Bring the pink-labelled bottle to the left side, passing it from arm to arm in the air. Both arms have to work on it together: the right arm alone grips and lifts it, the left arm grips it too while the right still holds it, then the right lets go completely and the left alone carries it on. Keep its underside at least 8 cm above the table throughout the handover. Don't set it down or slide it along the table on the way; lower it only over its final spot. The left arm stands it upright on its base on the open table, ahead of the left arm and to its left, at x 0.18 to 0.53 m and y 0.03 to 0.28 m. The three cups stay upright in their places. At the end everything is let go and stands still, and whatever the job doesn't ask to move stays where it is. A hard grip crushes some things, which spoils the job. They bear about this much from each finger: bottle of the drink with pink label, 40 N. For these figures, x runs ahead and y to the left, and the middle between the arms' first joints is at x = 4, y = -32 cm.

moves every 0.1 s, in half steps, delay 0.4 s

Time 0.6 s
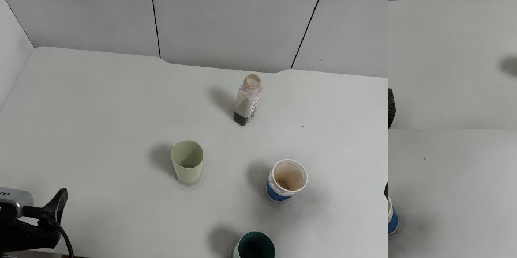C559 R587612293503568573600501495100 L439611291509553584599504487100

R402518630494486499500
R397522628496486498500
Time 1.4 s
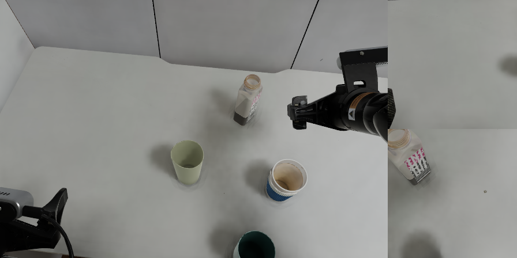C559 R557619336492580560599501512100 L439611291509553584599504487100

R459510545506496499500
R479502524
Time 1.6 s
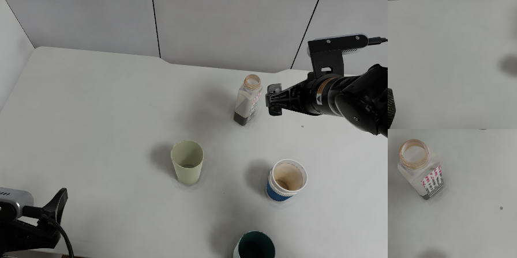C559 R549622345491580560599501514100 L439611291509553584599504487100

R493496511
R495494509
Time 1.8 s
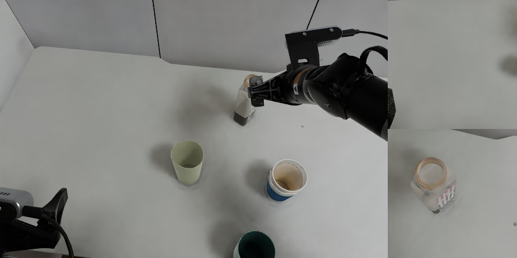C559 R543625351491580560599500516100 L439611291509553584599504487100

R495494509
R495494509
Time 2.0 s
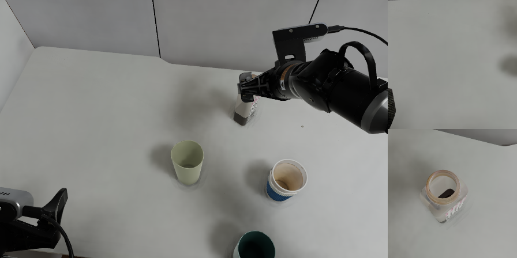C559 R539627354491579560599499517100 L439611291509553584599504487100

R497496506
R498498504
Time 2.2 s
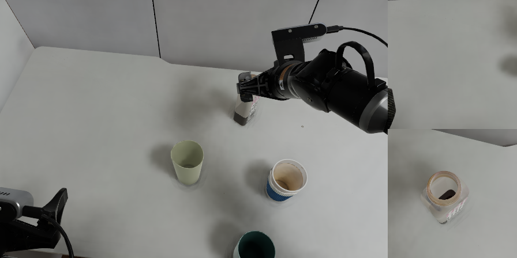C559 R539627354490579560599499516100 L439611291509553584599504487100

hold
hold
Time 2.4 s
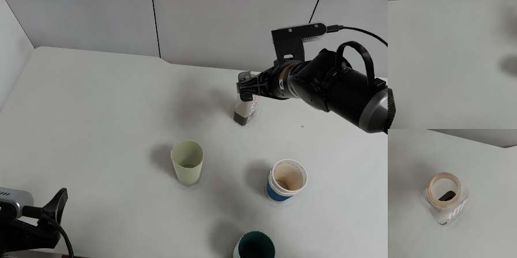C559 R539626355490579561599499517100 L439611291509553584599504487100

hold
hold
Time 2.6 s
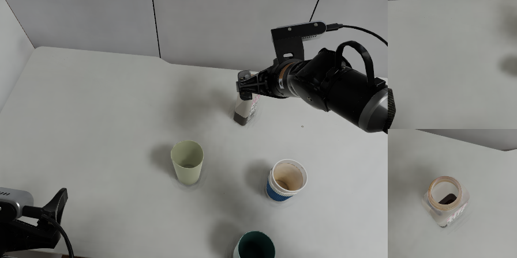C559 R539626355490578561599499517100 L439611291509553584599504487100

R494518515
R485536530
R483552542500500500461
R485560546500500500461
R491554543500502500475
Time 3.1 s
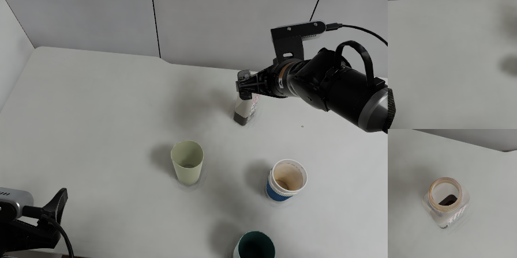C559 R539626356490578562599499517100 L439611291509553584599504487100

R496544541500502500494
R502532534
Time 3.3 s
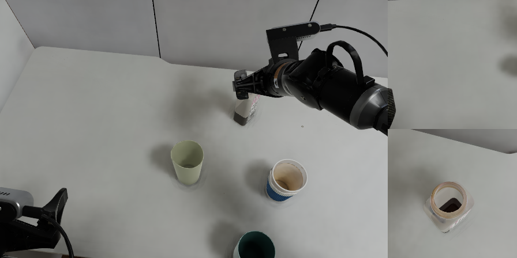C559 R537629358490578561598499518093 L439611291509553584599504487100

R503526528
R506514517
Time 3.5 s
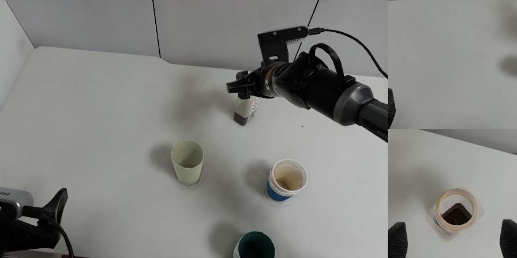C559 R535635362490579561598499519064 L439611291509553584599504487100

R507506509
R507500505
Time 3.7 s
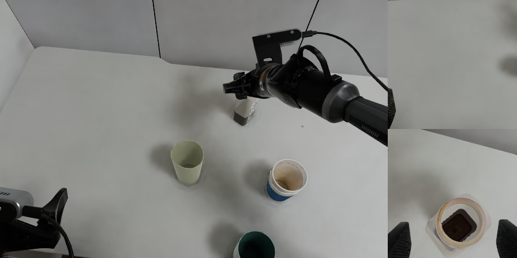C559 R534639365490579561598499518061 L439611291509553584599504487100

R507498505
R508498503
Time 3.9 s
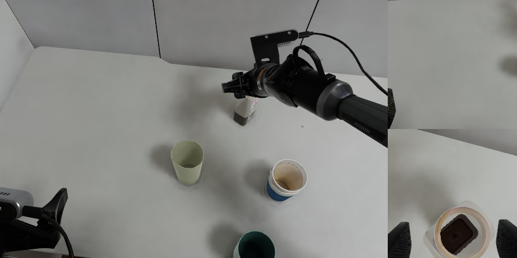C559 R534641366490579561598498518061 L439611291509553584599504487100

R508498503
R506498503
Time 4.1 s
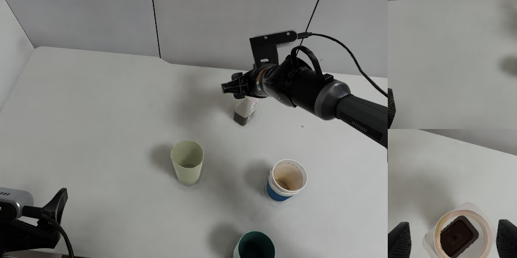C559 R534642367490579561598499518061 L439611291509553584599504487100

R504498502
hold
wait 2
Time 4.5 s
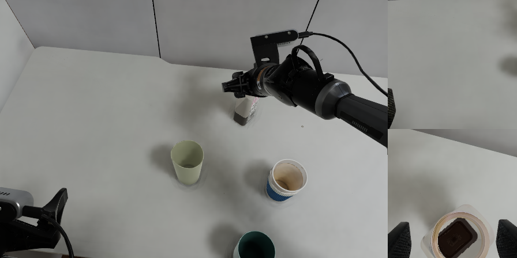C559 R534641367490579561598499518061 L439611291509553584599504487100

R500500498500500500494
R500500498500500500494
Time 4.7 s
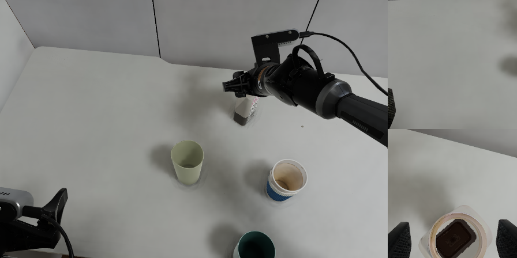C559 R534641368490578561598499518061 L439611291509553584599504487100

R500500498500500500489
R500500500500500500489
R500500500500500500489
R502500500500500500489
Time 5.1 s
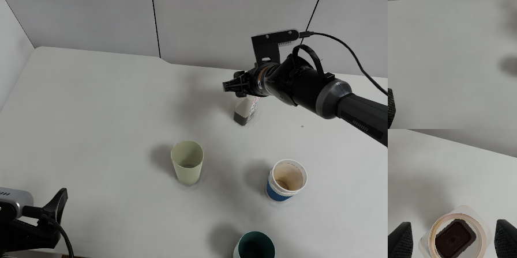C559 R534641368490578561598499518057 L439611291509553584599504487100

R500500498500500500489
R500500500500500500489
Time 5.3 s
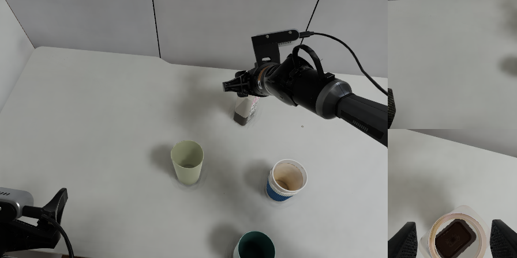C559 R534641368490578561598499518050 L439611291509553584599504487100

R500500500500500500489
R500500500500500500489
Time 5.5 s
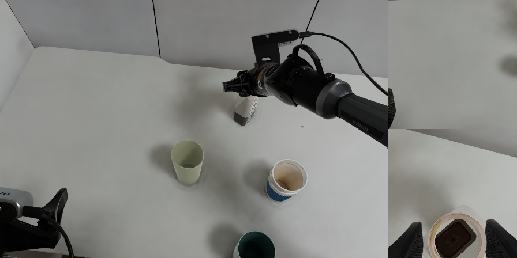C559 R534641368490578561598499518042 L439611291509553584599504487100

R500500500500500500494
R500500500500500500494
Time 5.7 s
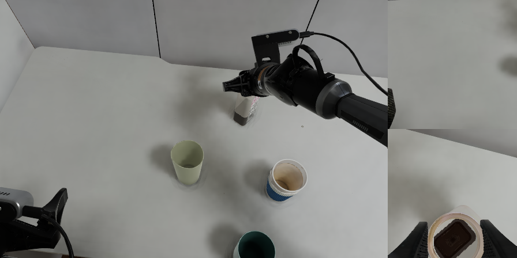C559 R534641368490578561598499517035 L439611291509553584599504487100

R500488500500500500494 L517508528504512498500
R500474500500498500505 L534514555508524497500
